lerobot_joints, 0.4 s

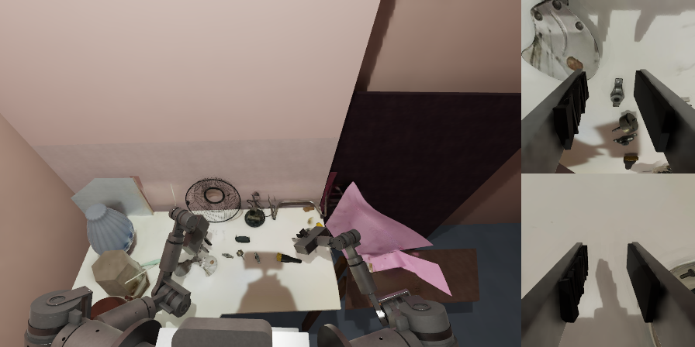R joints 120 -63 -103 -87 40 75 -16, 545 -226 44, 45 50 -74, 68 -72 -8, 28. L joints 47 103 -85 -83 -6 125 -111, 463 218 88, -6 -30 -95, 98 -21 0, 32. Camera -86 -64 1299, 65 2 -76, 3 -100 -1
{"right_j1.pos": 119.6, "right_j2.pos": -63.4, "right_j3.pos": -102.5, "right_j4.pos": -86.6, "right_j5.pos": 40.3, "right_j6.pos": 74.7, "right_j7.pos": -15.5, "right_grip.pos": 29, "left_j1.pos": 47.0, "left_j2.pos": 102.6, "left_j3.pos": -85.2, "left_j4.pos": -82.6, "left_j5.pos": -6.1, "left_j6.pos": 124.7, "left_j7.pos": -111.0, "left_grip.pos": 34}

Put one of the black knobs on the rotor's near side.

{"right_j1.pos": 110.4, "right_j2.pos": -53.2, "right_j3.pos": -96.1, "right_j4.pos": -94.0, "right_j5.pos": 41.3, "right_j6.pos": 68.9, "right_j7.pos": -12.3, "right_grip.pos": 29, "left_j1.pos": 47.0, "left_j2.pos": 102.6, "left_j3.pos": -85.2, "left_j4.pos": -82.6, "left_j5.pos": -6.1, "left_j6.pos": 124.7, "left_j7.pos": -111.0, "left_grip.pos": 33}
